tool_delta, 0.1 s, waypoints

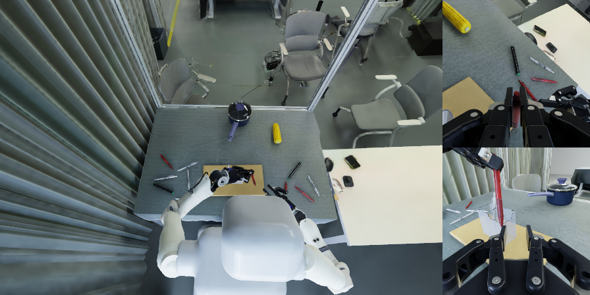R 229 1099 330, -62 13 77, 78 6 62, 33. L 137 1009 391, 81 50 33, 55 -43 -71, 10. Camera 1259, -1 88 47, 100 2 0

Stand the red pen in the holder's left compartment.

R477526478485475511501 L523461452510498514490
